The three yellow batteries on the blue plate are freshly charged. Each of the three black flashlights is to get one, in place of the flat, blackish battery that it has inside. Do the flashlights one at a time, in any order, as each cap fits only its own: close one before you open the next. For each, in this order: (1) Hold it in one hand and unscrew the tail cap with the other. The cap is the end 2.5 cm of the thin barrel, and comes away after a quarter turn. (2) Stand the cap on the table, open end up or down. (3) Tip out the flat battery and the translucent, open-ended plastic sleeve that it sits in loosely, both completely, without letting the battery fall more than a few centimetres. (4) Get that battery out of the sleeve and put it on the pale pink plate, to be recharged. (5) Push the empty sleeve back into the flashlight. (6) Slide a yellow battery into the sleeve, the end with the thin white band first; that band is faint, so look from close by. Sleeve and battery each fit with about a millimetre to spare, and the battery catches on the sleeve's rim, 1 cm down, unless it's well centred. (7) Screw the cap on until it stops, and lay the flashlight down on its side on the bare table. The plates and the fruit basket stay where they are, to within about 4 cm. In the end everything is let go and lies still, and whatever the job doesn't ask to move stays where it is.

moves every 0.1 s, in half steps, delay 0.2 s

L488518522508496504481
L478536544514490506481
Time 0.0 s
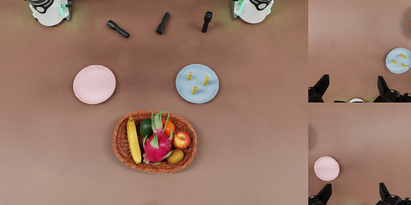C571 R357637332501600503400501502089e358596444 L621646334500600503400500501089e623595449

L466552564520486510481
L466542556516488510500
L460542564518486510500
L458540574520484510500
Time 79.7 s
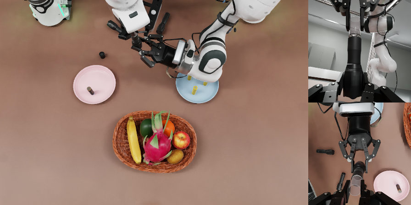C571 R478670373503598522471522407023e382605429 L477694377409464521529483594038e596622408

R508498500 L498502496
R506500500 L498502496
R506500502 L498502498
R506500502 L498502498
R506500502 L498502498
R506500502
R506500502
R506500502
R506500502
R506500502
R504502502
R502506500
R500508500
R500512500
R498514500
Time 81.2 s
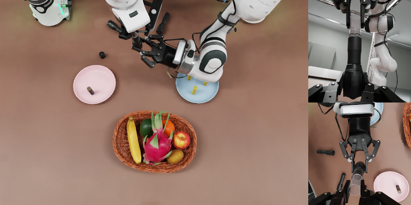C571 R479669372503598522471522407023e382606429 L477694377409464521529483594038e597622408

R496518498
R496520498
R496524500
R496526500 L498498498
R494528500 L498496498
R494530502 L498492500
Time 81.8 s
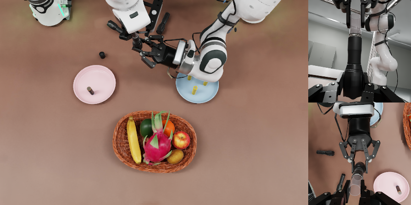C571 R479670372504598522471522407023e382606429 L477695377409465521528483594038e597622408

R492530502 L496490500
R492532504 L496488500
R490532504 L496486500
R490530504 L496484500
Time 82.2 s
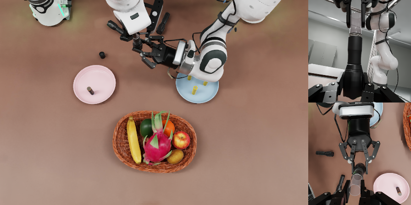C571 R480671372504598521471522407023e382606429 L477697377408466520528482594038e597622408

R490528504 L496482500498502506490
R488526504 L496480500498502506490
R488524504 L496480500498502506490
R488524504 L496478500498502506490
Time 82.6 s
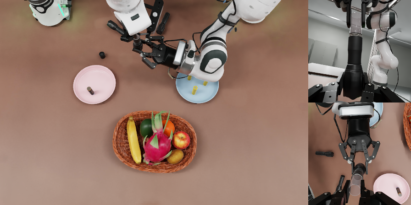C571 R480672372504598521471521407023e382606429 L477697377408467520527482594038e597622408

R488524504 L496478500498502506490
R488524504 L496478500498502506490
R488522504 L496480500498502506490
R488522504 L496480500498502506490
R488522504 L496482500
R486524504 L496488502
R484524504 L498494502
R482524504
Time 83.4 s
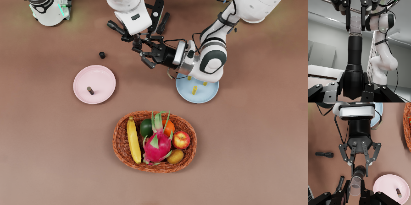C571 R481672372505598521472521407023e382606429 L477695376409465521528484594038e597622408

R482522504
R482520502
R484518502
R484518502
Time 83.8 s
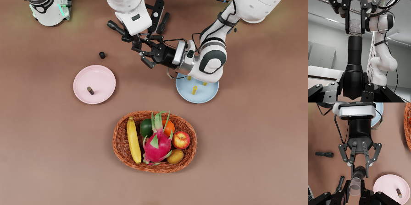C571 R481673372505598521472521407023e382606429 L477695376409465522529484594038e597622408

R484518502
R482516502
R482516502
R482516502
R482516500
R482514500
R482514500
R482514500502502502519
R484512500502502502519
R484510500502502502519
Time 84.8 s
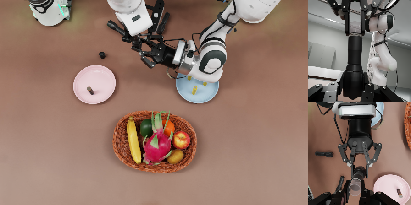C571 R481674373504598521472522407023e382606429 L477694377409465522529484594038e597622408

R482506494500502502511 L500508500
R486496486 L502516504
R488486484 L504518506
R492484488 L504518506
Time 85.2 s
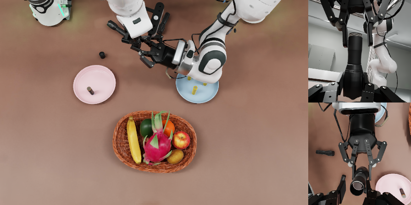C571 R480677374503597523471523407042e382605429 L476692376410463522529485594038e597622408

R494486494 L502516504
R498490498 L502512502
L502506500
hold
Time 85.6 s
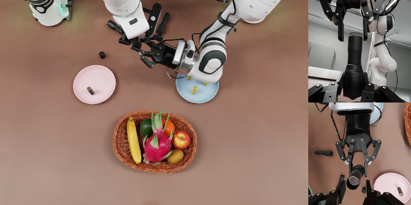C571 R479675373504597522470522407042e381605429 L477694377409464522529484594038e597622408

R500480498 L530500490
R500458494 L558500482
R498436490 L582498476500500498490
R506446492504506500494 L600496478
